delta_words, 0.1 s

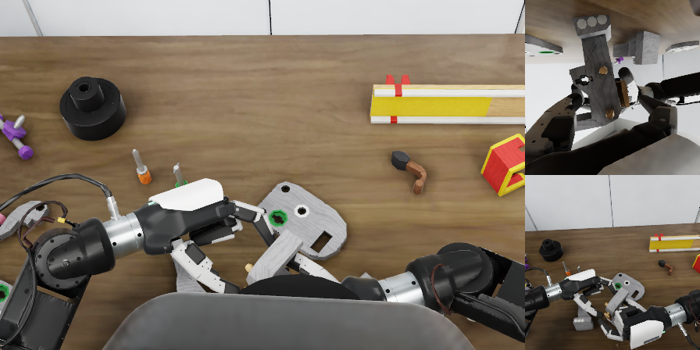R -45 770 320, -73 26 63, -67 -10 -74, 74, tips -5 91 187, -5 184 182, -14 122 115, -33 124 111, -52 127 109. L -61 792 359, 71 49 -51, 65 -18 74, 60, tips 9 101 184, 8 179 179, 17 123 114, 36 124 110, 55 127 108. Camera 864, -5 85 52, 100 6 0

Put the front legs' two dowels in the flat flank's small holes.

R up 1 away 1 tipaway 0 close 21t500510499i500492499 L right 0 tipaway 0 open 9t500501500i500499500
